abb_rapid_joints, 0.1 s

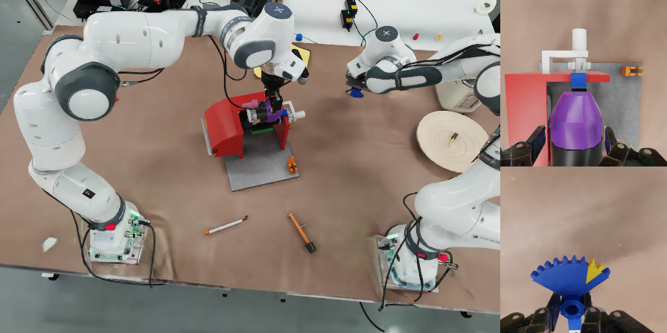R joints -22 35 38 -109 -47 142 -118, 654 -371 82, 22 -5 -97, 26 97 1, 26. L joints -29 19 -30 -97 9 114 11, 377 5 274, -1 -1 -100, -94 -33 2, 66. Camera -283 28 1110, 44 3 -90, 9 -100 1
T_ROB_R: MoveAbsJ [-22.1,35.4,38.0,-109.1,-46.7,142.1,-118.0], vmax, fine, tool0;
T_ROB_R: g_MoveTo 26.3;
T_ROB_L: MoveAbsJ [-28.6,18.5,-30.3,-96.9,9.0,113.9,11.2], vmax, fine, tool0;
T_ROB_L: g_MoveTo 66.0;

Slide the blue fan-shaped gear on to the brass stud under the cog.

T_ROB_R: MoveAbsJ [-27.5,35.8,44.5,-105.8,-35.2,135.3,-126.5], vmax, fine, tool0;
T_ROB_R: g_MoveTo 0.0;
T_ROB_L: MoveAbsJ [-30.5,17.6,-30.3,-94.7,8.9,110.4,-0.4], vmax, fine, tool0;
T_ROB_L: g_MoveTo 55.7;
